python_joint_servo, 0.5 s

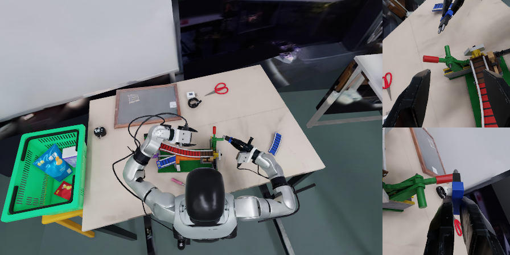R joints -11 -60 12 1 6 -38 22, 316 -137 179, 63 77 -8, 43 -27 86, 9. L joints -65 62 -29 -9 -34 25 -69, 296 35 248, 14 -83 -54, -88 14 -45, 51. Camera -153 31 1095, 51 2 -86, -1 -100 -2
right.servo_j([-0.189, -1.042, 0.215, 0.023, 0.111, -0.662, 0.386])
right.gripper.move(0.009)
left.servo_j([-1.135, 1.075, -0.510, -0.164, -0.586, 0.437, -1.210])
left.gripper.move(0.051)

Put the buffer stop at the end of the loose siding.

right.servo_j([-0.603, -1.141, 0.328, -0.298, -0.218, -0.458, 0.646])
right.gripper.move(0.000)
left.servo_j([-1.149, 1.074, -0.513, -0.163, -0.573, 0.442, -1.208])
